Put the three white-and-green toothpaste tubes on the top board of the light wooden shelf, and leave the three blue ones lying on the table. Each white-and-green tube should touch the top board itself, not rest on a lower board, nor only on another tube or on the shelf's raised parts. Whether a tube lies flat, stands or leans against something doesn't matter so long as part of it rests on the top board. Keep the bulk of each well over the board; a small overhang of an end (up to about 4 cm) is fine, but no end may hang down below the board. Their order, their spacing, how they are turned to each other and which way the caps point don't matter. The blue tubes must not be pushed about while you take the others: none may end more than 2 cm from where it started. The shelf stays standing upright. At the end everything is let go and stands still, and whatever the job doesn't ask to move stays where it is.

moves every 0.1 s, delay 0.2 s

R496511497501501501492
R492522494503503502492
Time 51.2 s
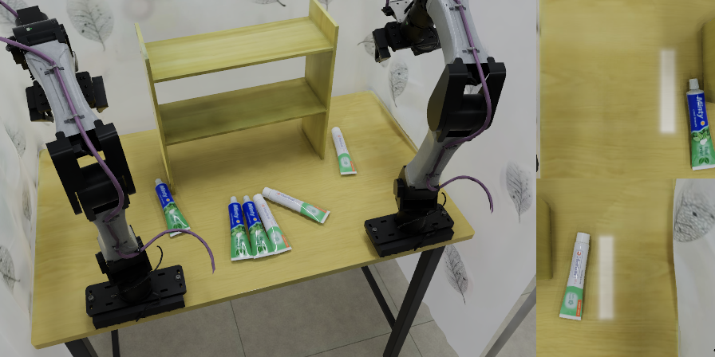C546 R578657505489589545596497528090 L407659457487590542595500530090

R488532491505504503486
R485531493509505504491
R486527498511506504495
R486527501512507505491
R486528503512507505491
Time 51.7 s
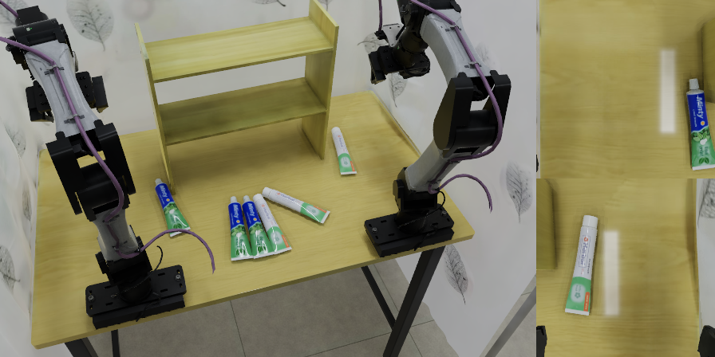C546 R574670500488589544596500526074 L407659457487590542595500530090

R486529503512507506495
R490516506510506505500
R489516509510506506491
R487519510511505507491
R484530505510504507495
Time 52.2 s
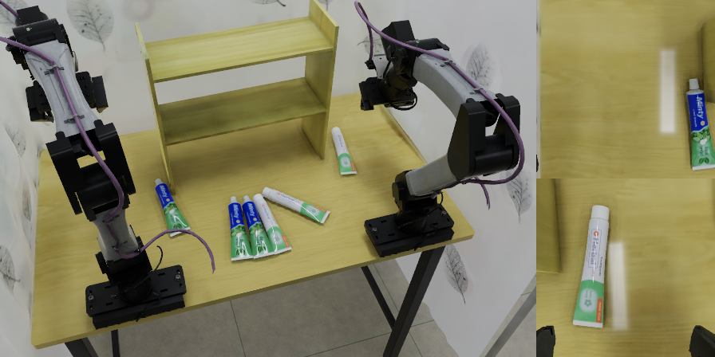C546 R569685496487586550598502522063 L407659457487590542595500530090

R488518506508504506500
R487515511509504507491
R485516514510503508491
R485523510509502507495
R486520510508502507500
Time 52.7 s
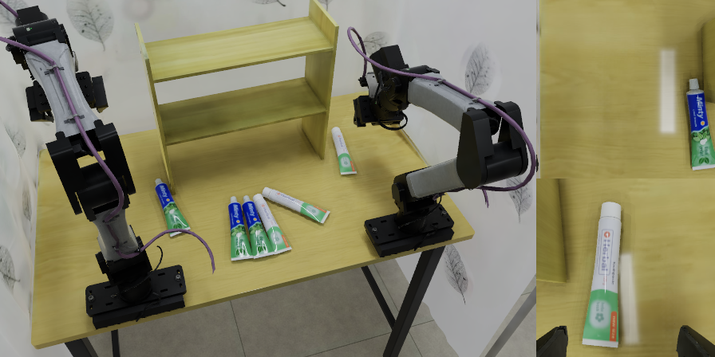C546 R564698496483582554598507519051 L407659457487590542595500530090

R487511514509502507500
R489508515508502506500
R490507513507502505500
R492503511506502504500
R494501510506501503500
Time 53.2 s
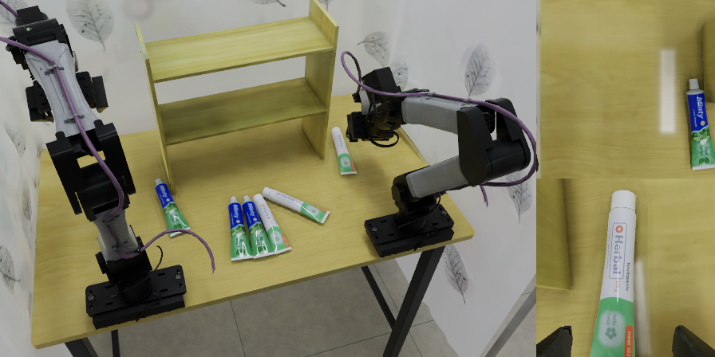C546 R560709496479580557598512519048 L407659457487590542595500530090

R496501509505501502500
R497504508504501502500
R497505507503501502500
R497505507503501502500
R497504507504501502500
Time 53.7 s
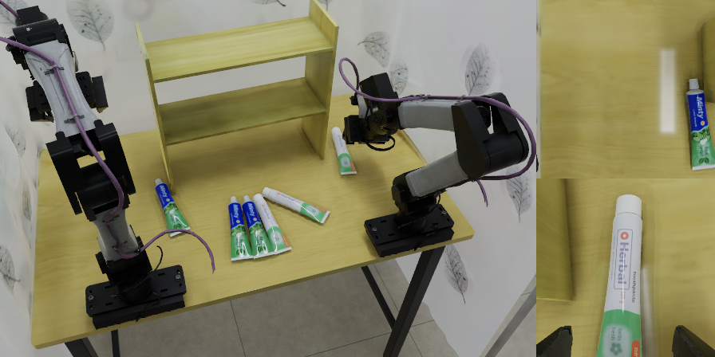C546 R559712498478578559597514518048 L407659457487590542595500530090

R497501506504500502500
R497498505503500501500
R498496505503500501500
R498497504
R498496504
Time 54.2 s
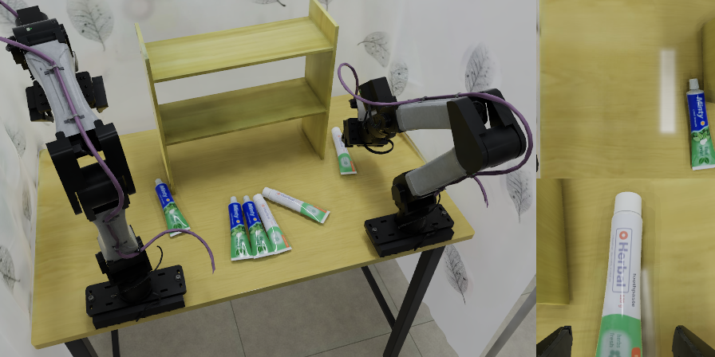C546 R558714498478577560597514518048 L407659457487590542595500530090

R498497504
R498497503
R499498502
hold
hold
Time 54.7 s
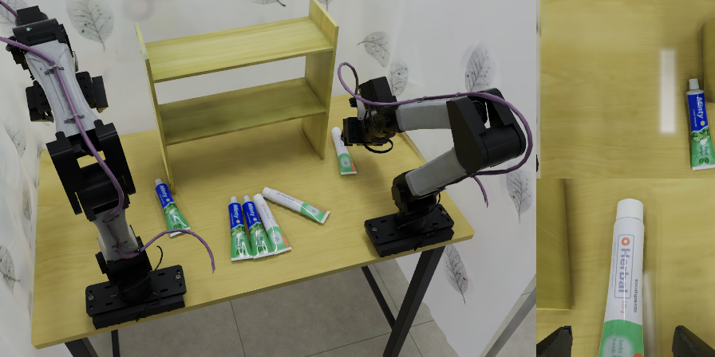C546 R558713499477576561597515518048 L407659457487590542595500530090

hold
hold
R496508502502501500500
R492515503504501501500
R490521505505501501500
R491520508506502502500
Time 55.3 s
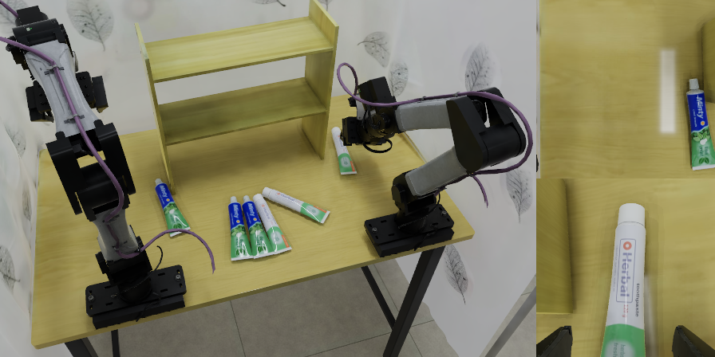C546 R557714500477575562597514519048 L407659457487590542595500530090

R492513513508502503500
R493510515508502503500
R495508516507502503500
R496506515506501503500
R498502511505501502500
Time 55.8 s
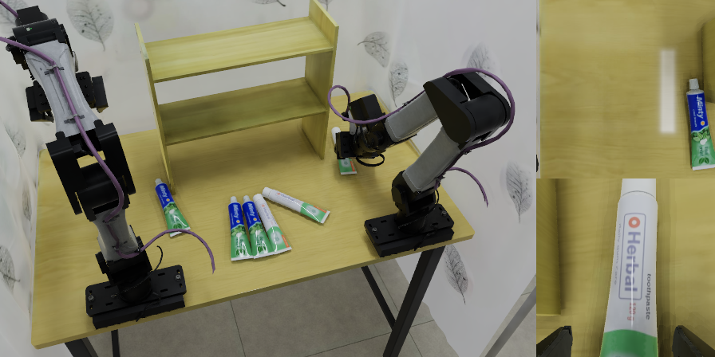C546 R555725500478574563597513519048 L407659457487590542595500530090

R499502509504500502500
R499503507503500502500
R501506505
R501507504
R500506505
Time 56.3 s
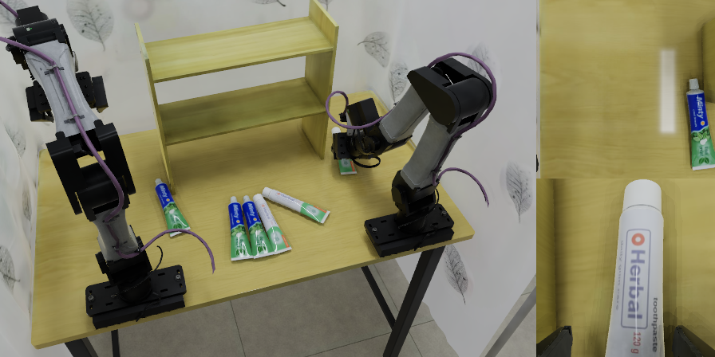C546 R553727503477572566597514518048 L407659457487590542595500530090

R500505504
R500504503
R500504502
R499504501
R500503500
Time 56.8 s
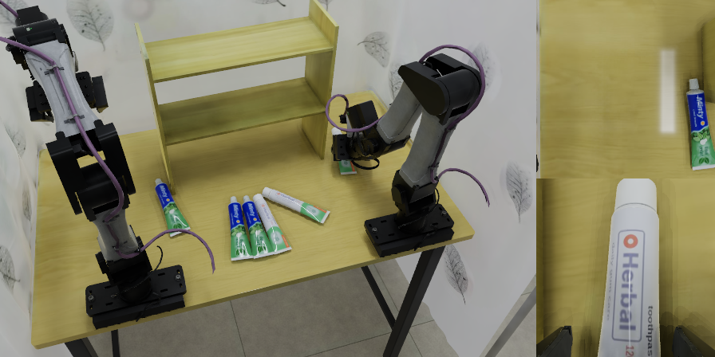C546 R554729505477571567597515517048 L407659457487590542595500530090

hold
hold
R500502499
R501502498
R501502498
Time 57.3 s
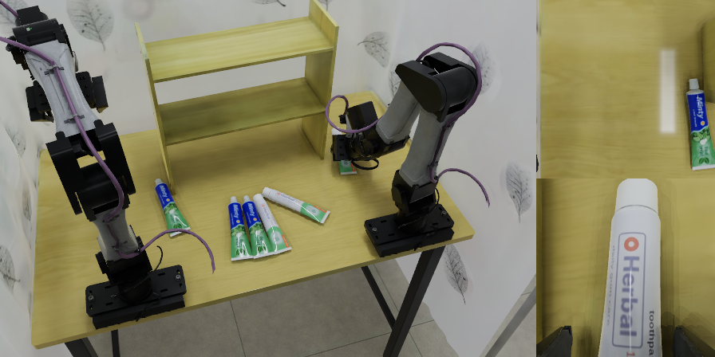C546 R553730505477571567597515518048 L407659457487590542595500530090

R501502498
hold
hold
hold
hold
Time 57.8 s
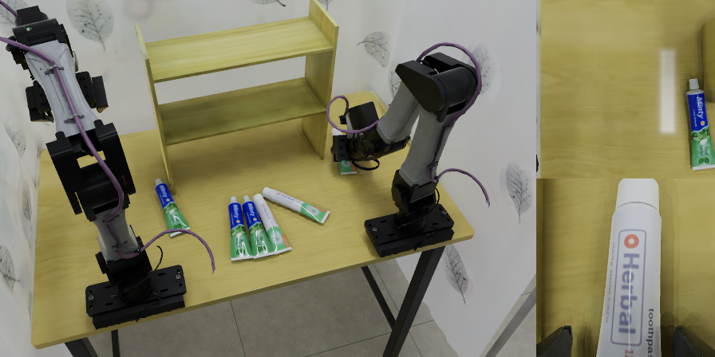C546 R554730505476571567597515519048 L407659457487590542595500530090

R500501500500500499460
R500501500500500499460
R500500500500500500467
R500500499500500500467
R500500499500500500467
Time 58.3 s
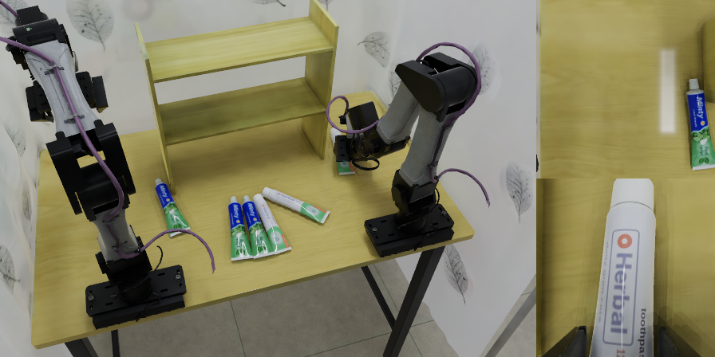C546 R554730505476571567597515519034 L407659457487590542595500530090

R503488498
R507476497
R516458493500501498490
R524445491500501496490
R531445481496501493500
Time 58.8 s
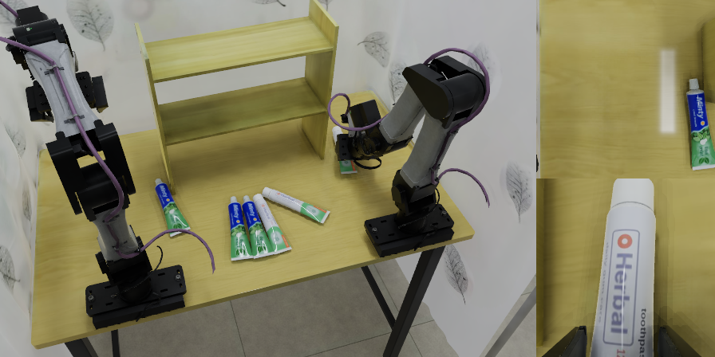C546 R555726504477570567597515519017 L407659457487590542595500530090

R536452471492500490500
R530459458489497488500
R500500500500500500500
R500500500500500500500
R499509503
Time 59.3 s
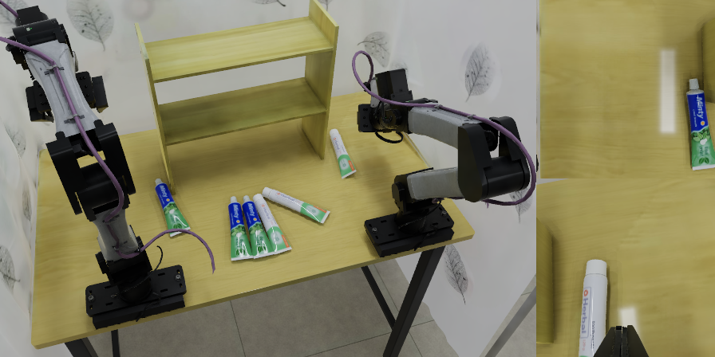C546 R566699503482564575598509515000 L407659457487590542595500530090

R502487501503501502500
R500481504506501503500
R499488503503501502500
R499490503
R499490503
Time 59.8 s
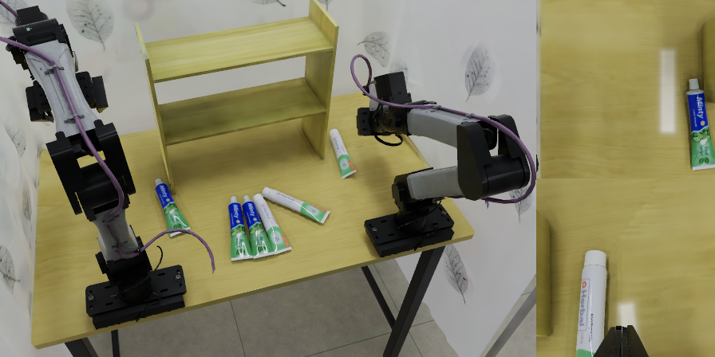C546 R565703502482566573598509516000 L407659457487590542595500530090

R494498506503497500540
R489507509503493498540
R484518512503490496540
R481526513503488495519
R479529511503487495512
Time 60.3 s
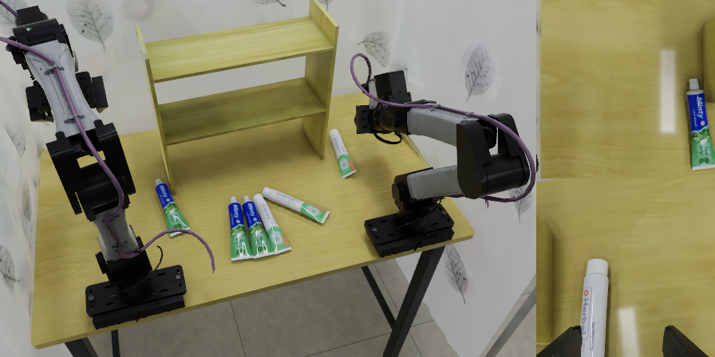C546 R564703504482564574598508518042 L407659457487590542595500530090

R479524512505488496500
R480517514508490498500
R481517514508491498500
R484517512507493499500
R486516511506495500500
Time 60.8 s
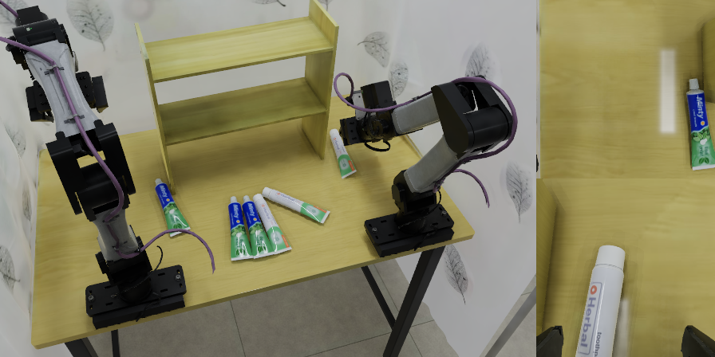C546 R558716508477568570596502530057 L407659457487590542595500530090

R489514510506497501500
R492513509505498501500
R494508506504498501500
R495507504504498501500
R496507503503498501500
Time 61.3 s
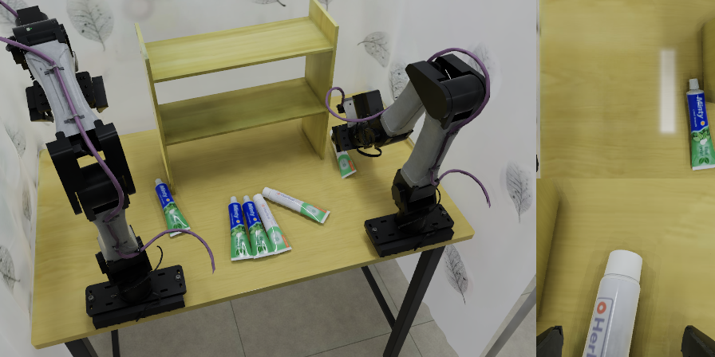C546 R555723512475566571594500533057 L407659457487590542595500530090

R497510501
R498511499
R498510499
R498509499
R498509498
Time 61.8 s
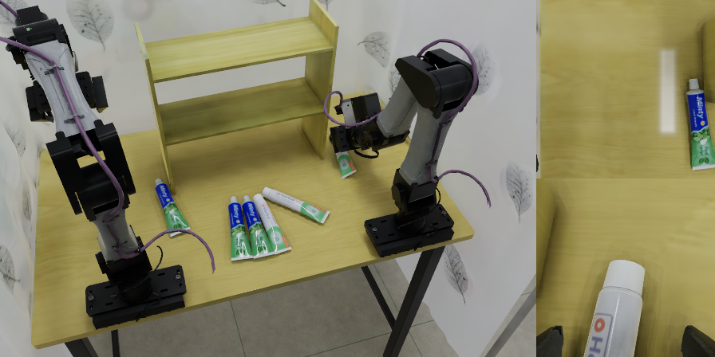C546 R554725514474564572594500534057 L407659457487590542595500530090

R498509498
R499507498
R499506497
R499504497
R499504496
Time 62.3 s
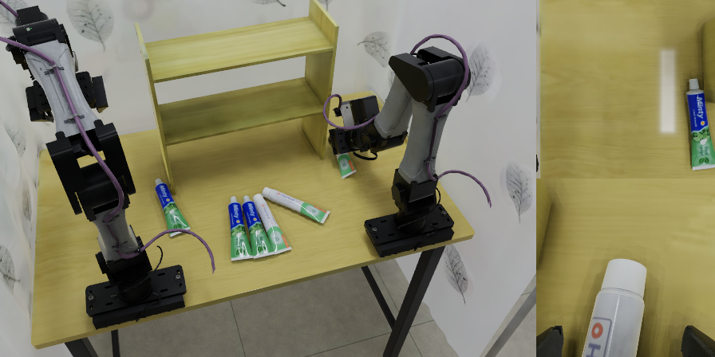C546 R553727515474564572594500534057 L407659457487590542595500530090

R500505495
R500505495
R500505495
R500505496
R500502498
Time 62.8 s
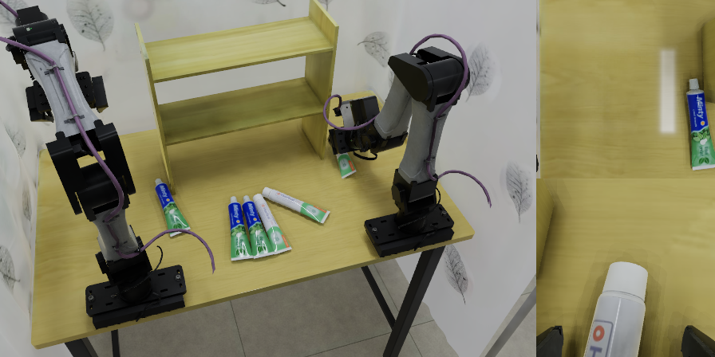C546 R553727515474563573594500534057 L407659457487590542595500530090

hold
hold
hold
R500502499
R500505499
R500507499
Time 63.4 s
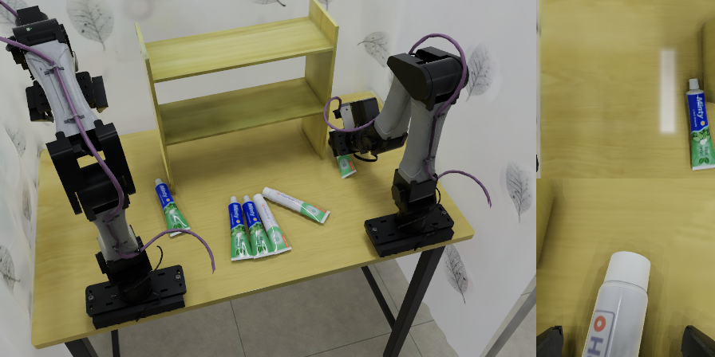C546 R553728514473564572594500535057 L407659457487590542595500530090

R500507499
R499505500
R499503501
R499502501
R500502501
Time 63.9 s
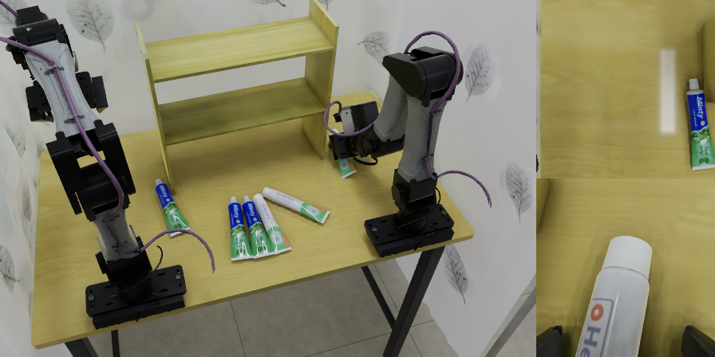C546 R553731513473564572594500535057 L407659457487590542595500530090

hold
hold
hold
hold
hold
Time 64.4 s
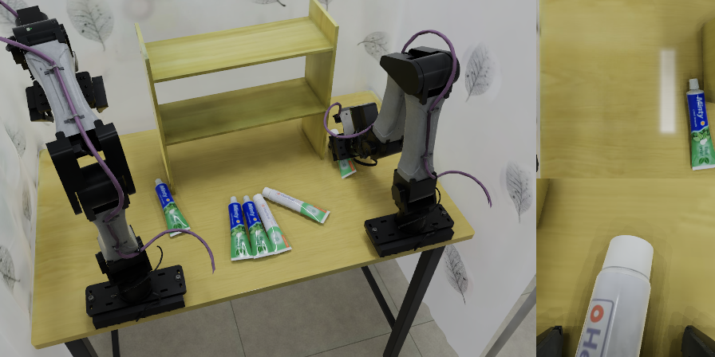C546 R553731513473564572594500535057 L407659457487590542595500530090

hold
hold
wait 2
R500501500500500500494
R500502500500500500494
R500501500500500500488
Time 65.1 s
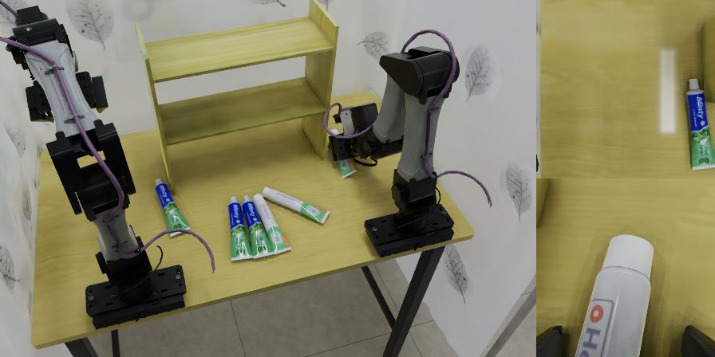C546 R553732513473564572594500535057 L407659457487590542595500530090

R500500500500500500488
R500500500500500500488
R500500500500501499488
R501500500500501499488
R501500500500501499488
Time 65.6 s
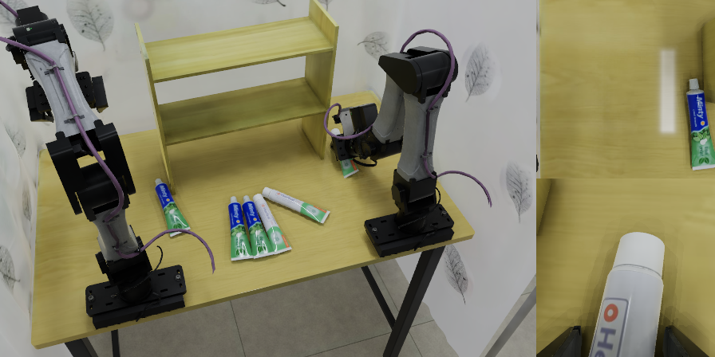C546 R553732513472564572593500536037 L407659457487590542595500530090

R502500500500501500488
R502500500500501500494
R501500500500501500488
R501500500500501500494
R501500500500500500494
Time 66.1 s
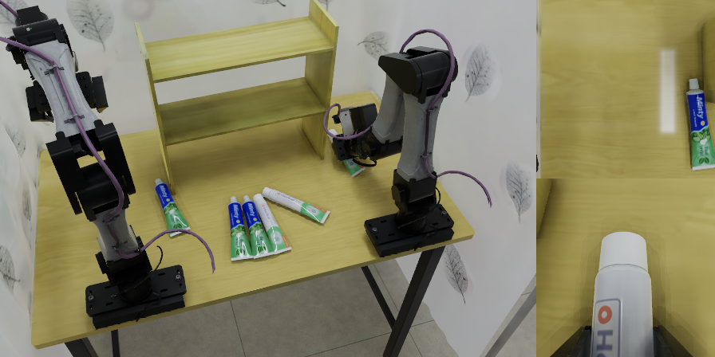C546 R553732513473564572593500536029 L407659457487590542595500530090

R501500500500500500494
R501500500500500500504
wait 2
R502488499
R505476498
R515460494
R523449493500500500500
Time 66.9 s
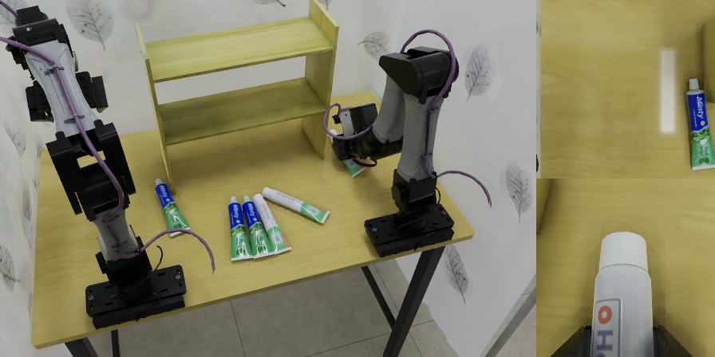C546 R553731513473564572594500535029 L407659457487590542595500530090

R531449486497499498500
R533454479493497497500
R525454472491495497500
R516452466491493497500
R500451458492491498500
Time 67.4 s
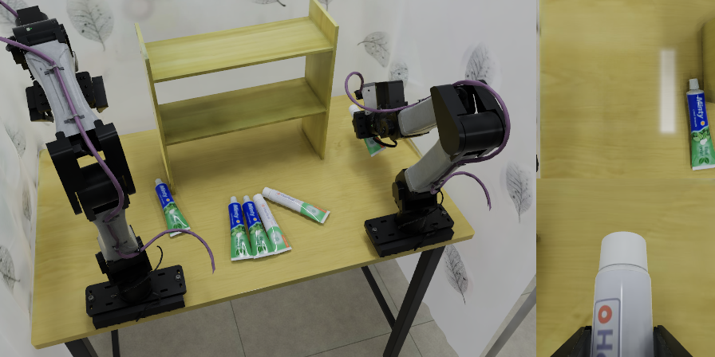C546 R566708512478559578596498529029 L407659457487590542595500530090

R491450455492490499500
R484450453493490500500
R480449453494490500500
R477448453495489500500
R478447455496491501500
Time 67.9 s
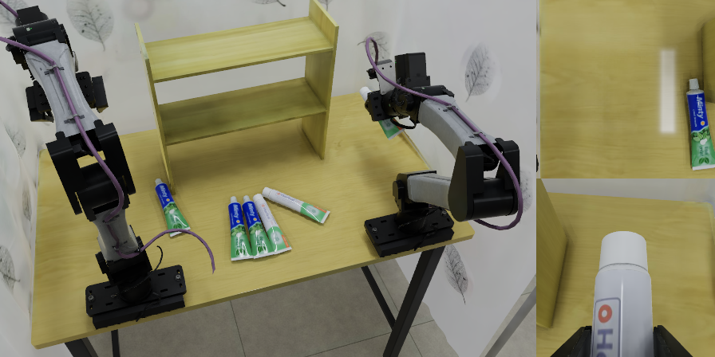C546 R566685499473561575593497536029 L407659457487590542595500530090

R479445458497491502500
R480445461498491503500
R479443468499490503500
R476443475499490503500
R469444489499492503500
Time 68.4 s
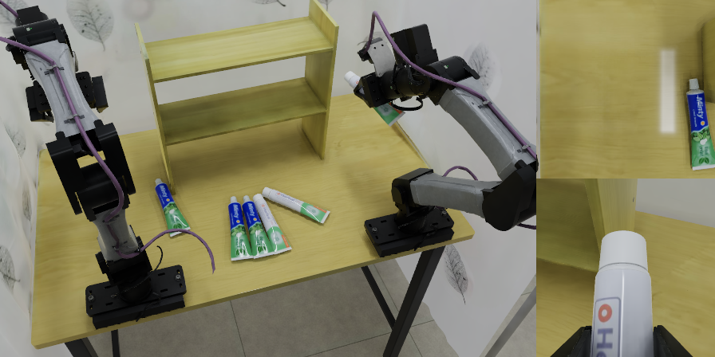C546 R554662483457560568584498554029 L407659457487590542595500530090

R465445499499494503500
R461449513
R459450522501502503500
R463459527502505503500
R469466528503506503500
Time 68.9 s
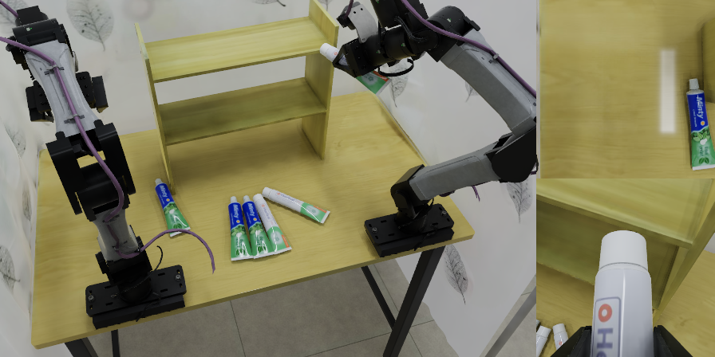C546 R539641481448561560575500566029 L407659457487590542595500530090

R473471528503507503500
R484473518504505504500
R483477521503505504500
R481481525502506503500
R475481533502507503500
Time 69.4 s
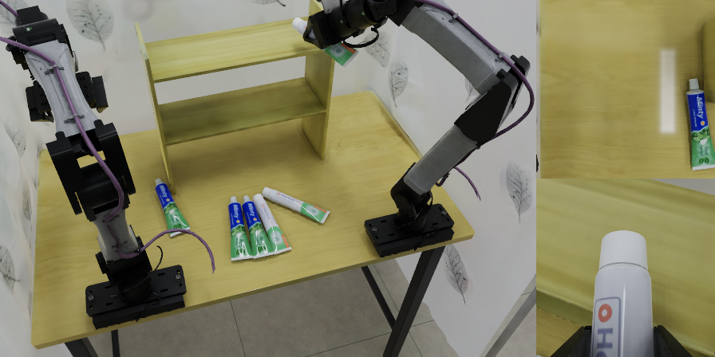C546 R526634492452562562579499562029 L407659457487590542595500530090

R481485526502505503500
R484490527502506502500
R486490530502507503500
R481489537503508503500
R486492528502506503500
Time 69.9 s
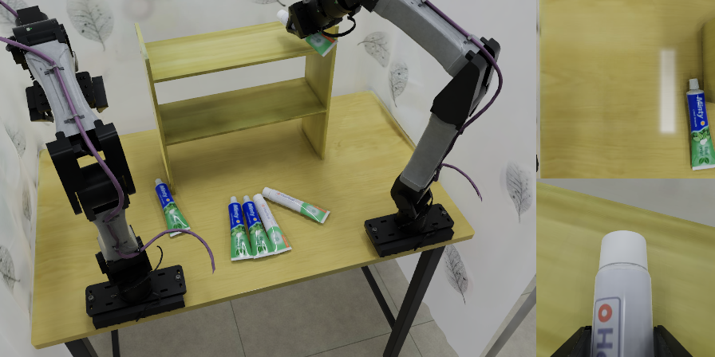C546 R517634501457565563581497558029 L407659457487590542595500530090

R487497527502506503500
R489497525503506504500
R487495528504507505500
R489492523504505505500
R492493517504504506500
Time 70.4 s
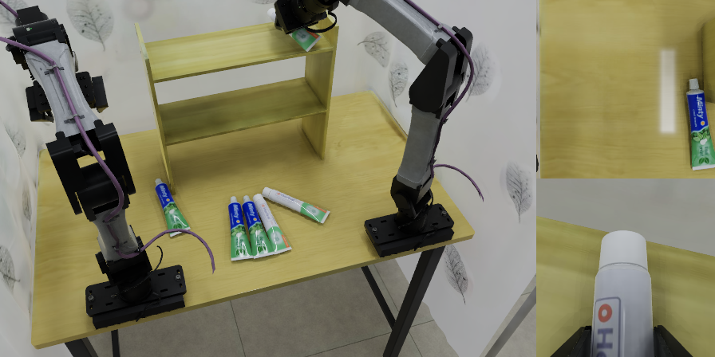C546 R511639511464568564585496553029 L407659457487590542595500530090

R495493513505503506500
R496495511505503506500
R497497510505503505500
R498493509505503506500
R499493507504502505500
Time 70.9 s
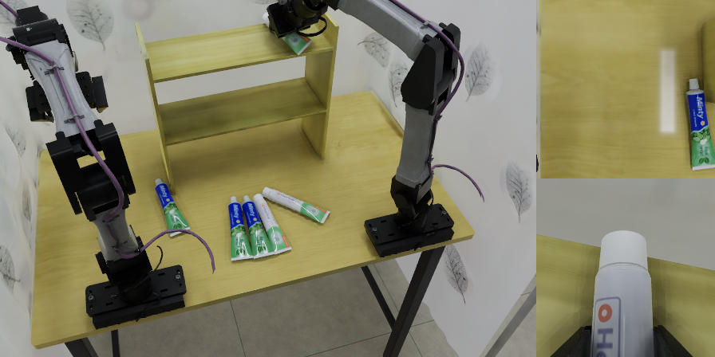C546 R509644516466568565586496550029 L407659457487590542595500530090

R501496504503502504500
R502498502502502503500
R503501500502502503500
R503501500
R504500499
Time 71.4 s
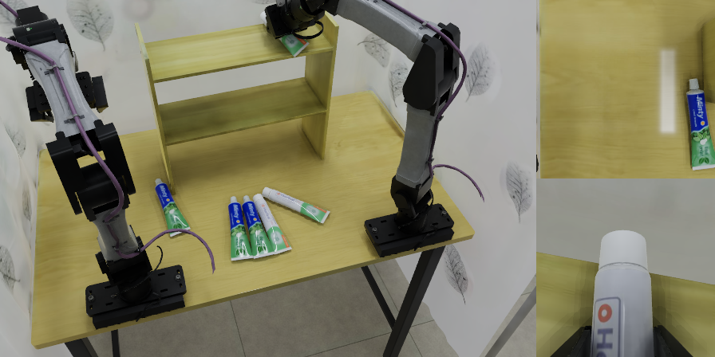C546 R507645518464564568587497549029 L407659457487590542595500530090

R504500499
R503500499
R503500499
R504500499
R503500499
R503500499
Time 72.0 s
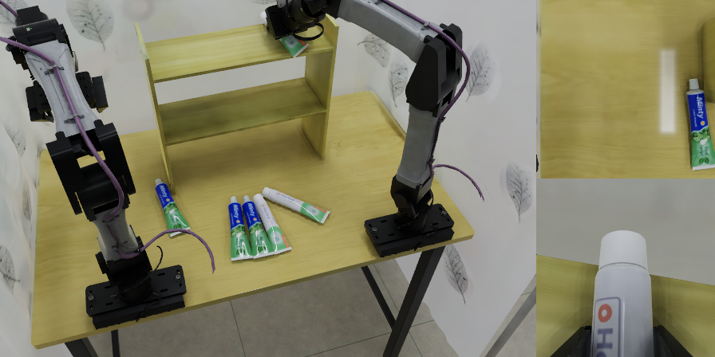C546 R507645518464563569588498548029 L407659457487590542595500530090

R503500499
R503500499
R502500499
hold
hold
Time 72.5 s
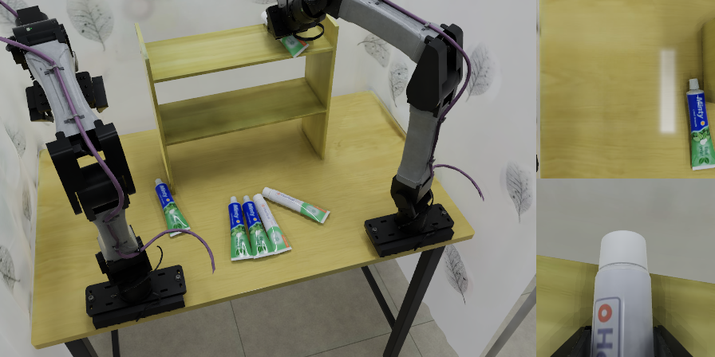C546 R508645518464563569588499548029 L407659457487590542595500530090

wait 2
R501500500499499499529
R501500500499499499529
R500499500500499500518
R497499499
R496499499
R496499499
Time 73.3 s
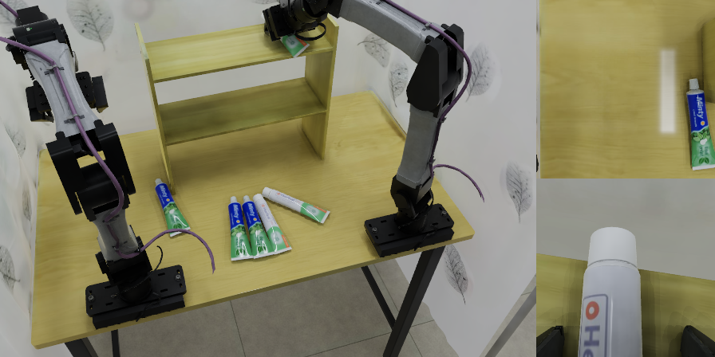C546 R509645519465564569588498547056 L407659457487590542595500530090

R500488492
R505478486
R510464471500498500500
R514455459
R516464452500498500500
R519478452499498499500
R519491455497499498500
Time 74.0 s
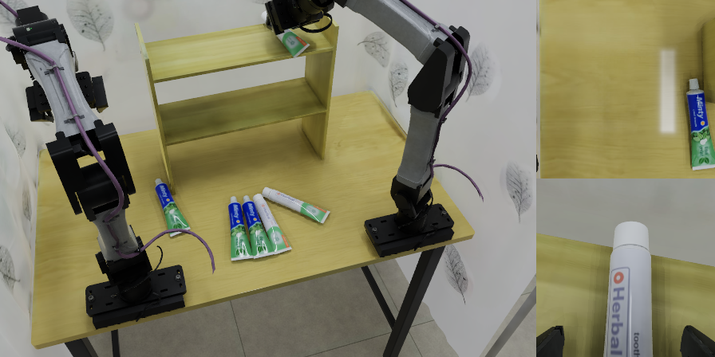C546 R510636510463565566586497551056 L407659457487590542595500530090

R513498469
R511506471497500498495
R510512470498499498495
R510517464497497498500
R508511473
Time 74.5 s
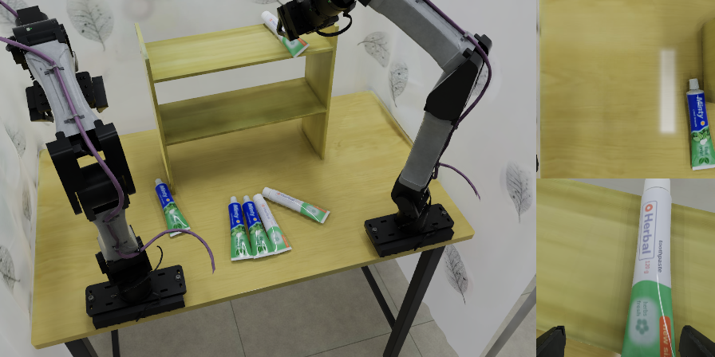C546 R515633493460568562582497556054 L407659457487590542595500530090

R507515478499498500500
R506523481498498500500
R505531477497495499500
R500520483499496502500
R496520486499496504500
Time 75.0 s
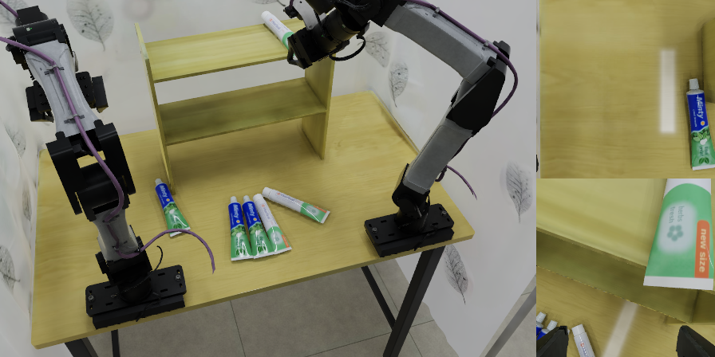C546 R520642479461574555577494563052 L407659457487590542595500530090

R494524487498495504500
R494533484497493503500
R492524487497494504500
R489523488498494504500
R488526489498493504500
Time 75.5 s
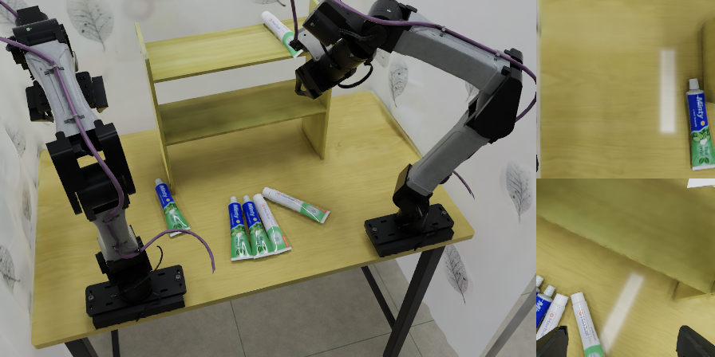C546 R524655472461578548572494569052 L407659457487590542595500530090

R489535487498492503500
R489527490499494503500
R487525491499493504500
R486526491499493504500
R488535489499492503500
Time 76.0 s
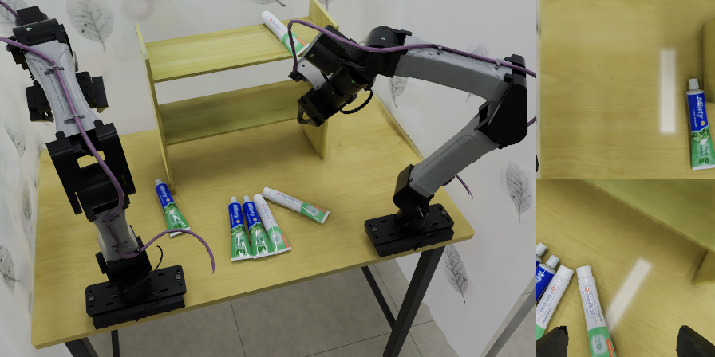C546 R524669467460582541566495575052 L407659457487590542595500530090

R489526491499493503500
R488526492499493504500
R487527493500494505500
R488536491499493504500
R488527493500494504500
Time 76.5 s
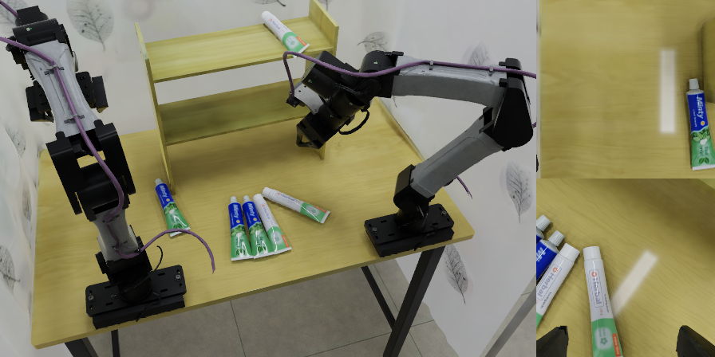C546 R524683463459585535560496580052 L407659457487590542595500530090

R486526494500494504500
R485528494500494505500
R486533494500494504500
R487532495500495504500
R485525497500495504500
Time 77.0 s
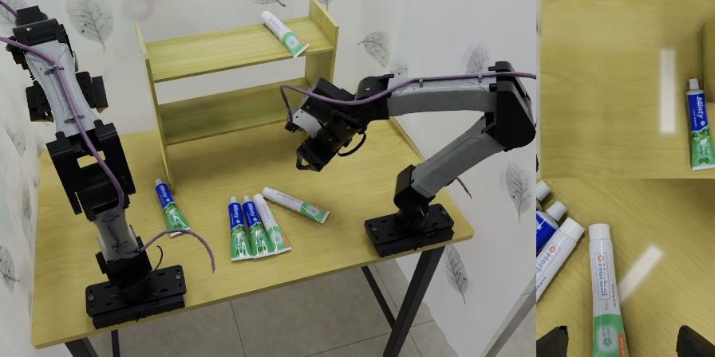C546 R524698459459586530554497584052 L407659457487590542595500530090

R484520498500496505500
R485516499501497505500
R487511499501498505500
R488509500501498504500
R489508501501498504500
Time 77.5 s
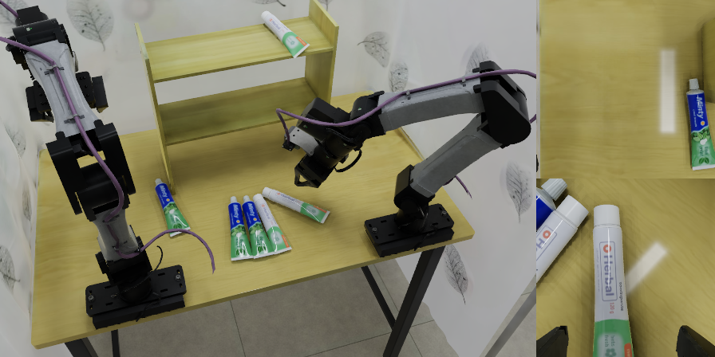C546 R523708458459587527551498586052 L407659457487590542595500530090

R491510501500499503500
R492510500
R492510501
R492510501
R493508501
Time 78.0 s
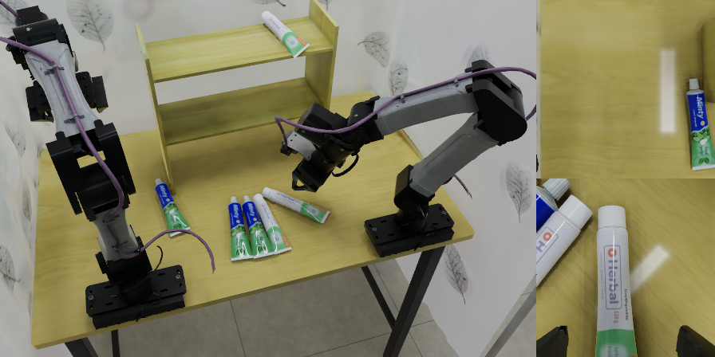C546 R522711458457587526550498587052 L407659457487590542595500530090

R494505501
R494502501
R495503501
R496503500
R496503500
